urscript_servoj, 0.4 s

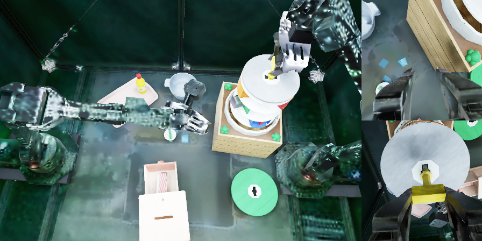R joints -39 -7 -28 2 126 147, 157 -249 422, -1 -1 -100, -100 6 1, 42. L joints 4 19 -7 29 50 -72, 109 -66 189, 41 -45 -80, -52 -83 20, 31. Camera -232 -27 927, 41 2 -91, 5 -100 1
servoj([-0.6826, -0.1306, -0.4932, 0.0286, 2.1918, 2.5670]) # right
rq_move(85) # right
servoj([0.0736, 0.3339, -0.1190, 0.5145, 0.8781, -1.2632]) # left
rq_move(131) # left

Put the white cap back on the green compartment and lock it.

rq_move(255) # right
servoj([0.1317, 0.3790, -0.1186, 0.3374, 1.0143, -1.3752]) # left
rq_move(133) # left
